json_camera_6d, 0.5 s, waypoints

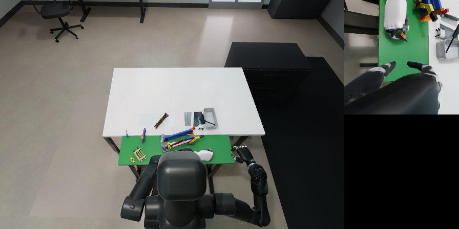R 391 252 1131, -43 16 89, -2 -99 17, 20, tips 2 92 166, 2 133 185, -10 96 122, -27 101 119, -48 106 117. L 283 280 1311, 47 -31 83, 84 45 -30, 13, tips -4 107 162, -3 142 170, 7 110 114, 24 113 115, 42 111 114. Camera 1249, 1 -56 -83
{"right": {"position": [0.391, 0.252, 1.131], "rotation": [-0.902, -0.058, -0.427, -0.016, -0.986, 0.169], "gripper": 0.020, "thumb": [0.002, 0.092, 0.166], "index": [0.002, 0.133, 0.185], "middle": [-0.010, 0.096, 0.122], "ring": [-0.027, 0.101, 0.119], "little": [-0.048, 0.106, 0.117]}, "left": {"position": [0.283, 0.280, 1.311], "rotation": [0.280, -0.834, -0.476, 0.837, 0.455, -0.304], "gripper": 0.013, "thumb": [-0.004, 0.107, 0.162], "index": [-0.003, 0.142, 0.170], "middle": [0.007, 0.110, 0.114], "ring": [0.024, 0.113, 0.115], "little": [0.042, 0.111, 0.114]}}

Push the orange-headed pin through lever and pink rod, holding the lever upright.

{"right": {"position": [0.391, 0.252, 1.131], "rotation": [-0.902, -0.058, -0.427, -0.016, -0.986, 0.169], "gripper": 0.026, "thumb": [0.002, 0.093, 0.166], "index": [0.002, 0.132, 0.184], "middle": [-0.010, 0.096, 0.122], "ring": [-0.027, 0.101, 0.119], "little": [-0.048, 0.106, 0.117]}, "left": {"position": [0.258, 0.265, 1.283], "rotation": [0.085, -0.879, -0.469, 0.915, 0.256, -0.313], "gripper": 0.000, "thumb": [-0.004, 0.107, 0.162], "index": [-0.003, 0.142, 0.170], "middle": [0.007, 0.110, 0.114], "ring": [0.024, 0.113, 0.115], "little": [0.042, 0.111, 0.114]}}
